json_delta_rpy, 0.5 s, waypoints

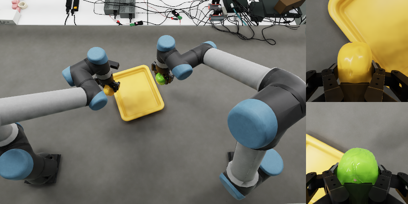R 459 -96 139, 0 0 -100, -67 -75 0, 62. L 405 193 125, -1 1 -100, -31 -95 -1, 51. Camera -76 -22 1027, 40 -2 -91, -2 -100 2

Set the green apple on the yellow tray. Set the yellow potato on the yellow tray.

{"right": {"position": {"x": 58.0, "y": 128.4, "z": -43.0}, "rotation": {"roll": 0.0, "pitch": -0.1, "yaw": 0.0}, "grip": 0.27}, "left": {"position": {"x": -53.5, "y": -123.3, "z": -39.7}, "rotation": {"roll": -0.4, "pitch": -0.3, "yaw": 0.0}, "grip": 0.13}}
